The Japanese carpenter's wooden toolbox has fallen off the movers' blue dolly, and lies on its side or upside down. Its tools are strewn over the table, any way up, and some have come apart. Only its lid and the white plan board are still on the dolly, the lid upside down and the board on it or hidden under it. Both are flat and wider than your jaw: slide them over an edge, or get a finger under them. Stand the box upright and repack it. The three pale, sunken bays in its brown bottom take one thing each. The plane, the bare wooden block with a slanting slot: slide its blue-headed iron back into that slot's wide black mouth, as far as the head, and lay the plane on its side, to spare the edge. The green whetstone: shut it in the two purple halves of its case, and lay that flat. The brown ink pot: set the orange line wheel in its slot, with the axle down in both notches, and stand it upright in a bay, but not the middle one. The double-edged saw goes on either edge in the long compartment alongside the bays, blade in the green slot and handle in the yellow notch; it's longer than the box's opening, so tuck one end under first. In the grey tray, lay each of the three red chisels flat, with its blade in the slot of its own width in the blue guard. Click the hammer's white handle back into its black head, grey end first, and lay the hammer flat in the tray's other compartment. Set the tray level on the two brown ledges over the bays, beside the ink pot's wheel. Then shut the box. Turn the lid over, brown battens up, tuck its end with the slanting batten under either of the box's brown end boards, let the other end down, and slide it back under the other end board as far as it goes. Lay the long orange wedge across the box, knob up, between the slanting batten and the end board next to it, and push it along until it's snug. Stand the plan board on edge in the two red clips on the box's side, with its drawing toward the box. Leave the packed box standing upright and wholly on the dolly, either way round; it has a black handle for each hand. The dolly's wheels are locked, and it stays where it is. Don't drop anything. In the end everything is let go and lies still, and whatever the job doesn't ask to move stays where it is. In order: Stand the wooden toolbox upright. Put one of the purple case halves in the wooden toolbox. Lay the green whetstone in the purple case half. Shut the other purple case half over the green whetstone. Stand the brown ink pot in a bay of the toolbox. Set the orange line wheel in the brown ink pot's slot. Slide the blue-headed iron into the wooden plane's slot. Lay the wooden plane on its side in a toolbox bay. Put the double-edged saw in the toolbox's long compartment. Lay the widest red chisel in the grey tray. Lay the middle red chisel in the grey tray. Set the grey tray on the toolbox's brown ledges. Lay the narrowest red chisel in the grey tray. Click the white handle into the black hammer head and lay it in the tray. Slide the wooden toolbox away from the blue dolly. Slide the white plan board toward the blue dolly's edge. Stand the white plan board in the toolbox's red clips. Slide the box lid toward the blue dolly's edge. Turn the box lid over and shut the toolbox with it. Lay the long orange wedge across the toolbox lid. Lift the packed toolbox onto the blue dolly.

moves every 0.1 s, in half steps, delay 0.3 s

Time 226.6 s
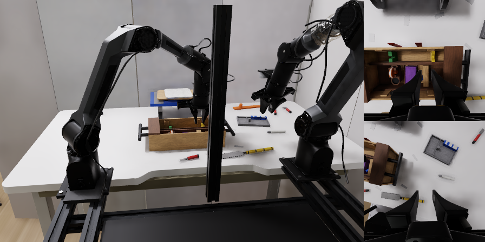C524 R570591473486594531592500539031 L511603478496596527599500513022

R479522473493458488500 L421492488506508499500
R480524470492454486500 L419490487506510499500
R480524470492454486500 L417490488506510499500
R483524471492452486500 L418490485506510499500
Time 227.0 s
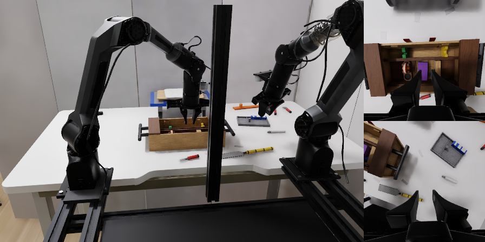C524 R568593470486595527584497555031 L501602473496596526599502510022

R485524470492452486500 L418490485506510499500
R485524470491452484500 L417490484506510499500
R484524468491452484500 L417490484505510501500
R486524469491452484500 L418490483505510501500
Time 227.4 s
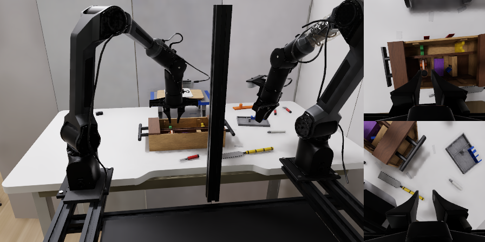C524 R564597466485597520567495574031 L487600470498596528600501506022

R488524468493452483500 L418490483504510500500
R488524468493452483500 L417492481506510499500
R489524469493452483500 L419492480505510497500
R487524470493452483500 L421492479503510498500
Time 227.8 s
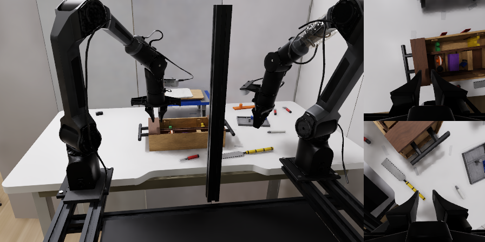C524 R561601462488598513546494589031 L472597466498595530600502500022

R487524470493452483500 L421490479504510500500
R495516480495466487500 L449494488504506500500
R493514481495466487500 L448496486504506500500
R493516481495466487500 L444494486503506498500
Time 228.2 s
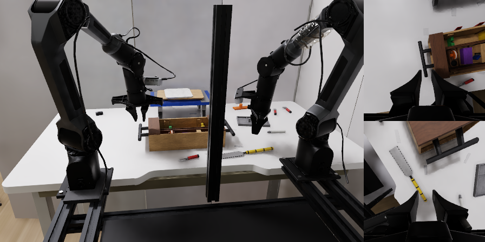C524 R557604458492599507521495598031 L458594462500595531600502495022

R493512483497470490500 L449496488503506498500
R493510488498472492500 L456498488502506499500
R494508490498474492500 L459498489
R496508489497476490500 L459500489503502501500
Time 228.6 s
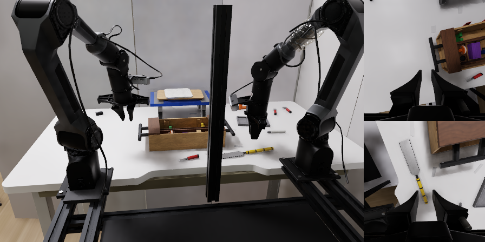C524 R556607454497600503503497600031 L449593460501595533600502491022

R497508490498478492500 L465502488
R497504495499484494500 L478504490
R495502499500486496500 L481504490498502501500
R497500499500488496500 L482504489
